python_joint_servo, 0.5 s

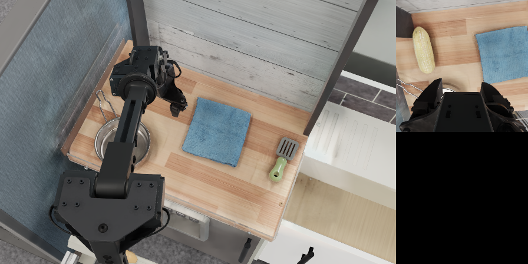R joints 20 10 17 -3 55 26, 315 105 94, 11 -3 -99, -10 -100 2, 56. Camera -17 -105 850, 37 16 -92, 39 -92 0
arm.servo_j([0.355, 0.173, 0.303, -0.061, 0.966, 0.461])
arm.gripper.move(0.056)

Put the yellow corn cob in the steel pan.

arm.servo_j([0.511, 0.419, 0.077, -0.122, 0.873, 0.607])
